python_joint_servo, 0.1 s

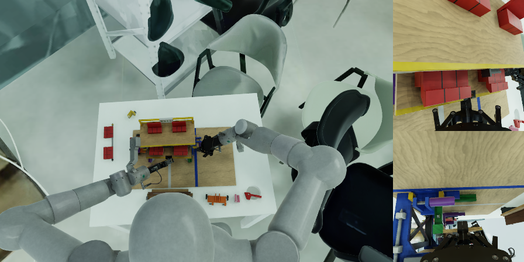R joints 86 37 -125 -73 -117 6 -42, 450 -75 81, -2 70 -72, -100 -1 1, 0. L joints -63 55 107 -107 -125 -4 9, 409 66 74, 48 -63 -61, -7 -72 69, 0. Camera 18 -35 1278, 40 -2 -92, -7 -100 -1
right.servo_j([1.494, 0.641, -2.185, -1.272, -2.048, 0.106, -0.737])
right.gripper.move(0.000)
left.servo_j([-1.092, 0.953, 1.862, -1.860, -2.181, -0.069, 0.161])
left.gripper.move(0.000)

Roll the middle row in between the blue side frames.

left.servo_j([-1.092, 0.924, 1.856, -1.846, -2.190, -0.073, 0.173])
